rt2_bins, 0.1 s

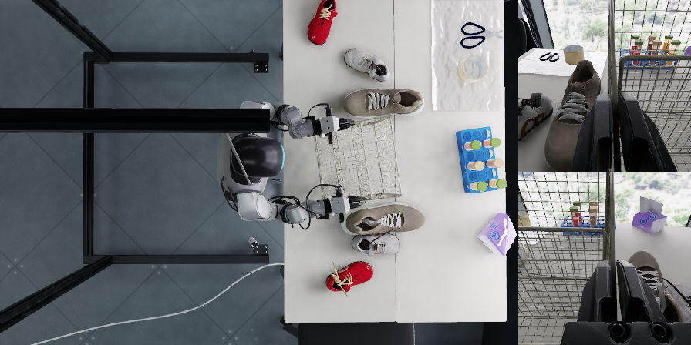R 356 -120 219, 97 16 -16, 16 -99 0, 4. L 318 127 217, 98 16 -14, 16 -99 0, 4. Camera -3 -57 1976, 2 1 -100, 100 1 2

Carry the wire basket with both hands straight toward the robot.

0 128 128 122 127 128 128 255 128 128 122 128 128 128 255
